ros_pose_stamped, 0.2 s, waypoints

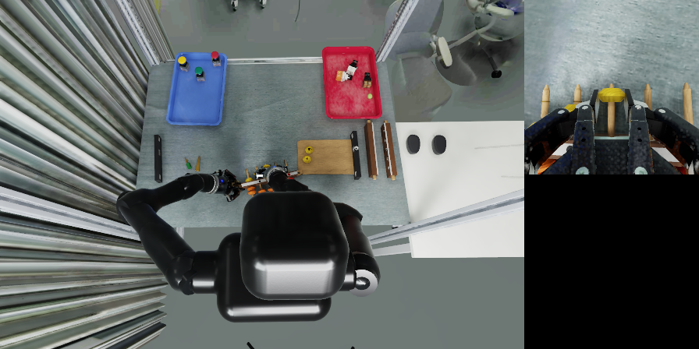R 413 16 26, 50 23 -83, 24 -96 -12, 33. L 333 125 16, 14 -60 -78, 97 24 -1, 21. Camera 8 14 1247, 30 2 -96, 1 -100 -2
right_pose: {position: {x: 0.4128, y: 0.0164, z: 0.0261}, orientation: {x: -0.952, y: -0.102, z: -0.274, w: 0.091}}
right_gripper: {position: 0.0332}
left_pose: {position: {x: 0.3329, y: 0.1251, z: 0.0158}, orientation: {x: 0.583, y: 0.743, z: -0.205, w: 0.256}}
left_gripper: {position: 0.0214}

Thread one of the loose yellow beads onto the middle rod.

right_pose: {position: {x: 0.4100, y: 0.0150, z: 0.0242}, orientation: {x: -0.953, y: -0.103, z: -0.271, w: 0.089}}
right_gripper: {position: 0.0000}
left_gripper: {position: 0.0000}
